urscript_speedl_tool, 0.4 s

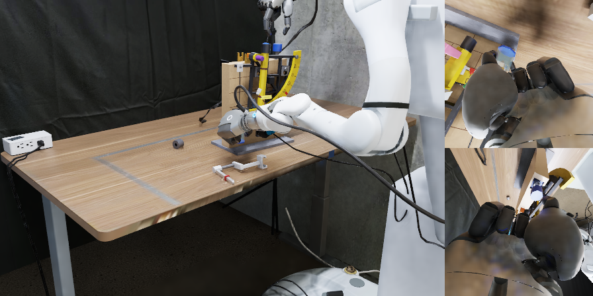R 185 119 1579, 1 100 1, 96 -1 29, 43, tips -85 -137 224, -81 -189 225, -38 -138 130, -17 -140 127, 0 -149 119. L 53 432 1406, 17 78 61, -98 8 17, 37, tips -58 147 220, -59 197 221, -22 149 125, -2 151 121, 15 158 110. Camera 496, 0 32 95, 100 0 0

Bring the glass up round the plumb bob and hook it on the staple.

speedl(in_tool([0.000, 0.000, 0.000, 0.00, 0.00, 0.00]), a=5) # right
rq_move(135) # right
set_thumb([0.000, 0.000, 0.000]) # right
set_index([0.000, 0.000, 0.000]) # right
set_middle([0.000, 0.000, 0.000]) # right
set_ring([0.000, 0.000, 0.000]) # right
set_little([0.000, 0.000, 0.000]) # right
speedl(in_tool([0.000, 0.000, 0.000, 0.00, 0.00, 0.00]), a=5) # left
rq_move(254) # left
set_thumb([0.000, 0.000, 0.000]) # left
set_index([0.000, 0.000, 0.000]) # left
set_middle([0.000, 0.000, 0.000]) # left
set_ring([0.000, 0.000, 0.000]) # left
set_little([0.000, 0.000, 0.000]) # left
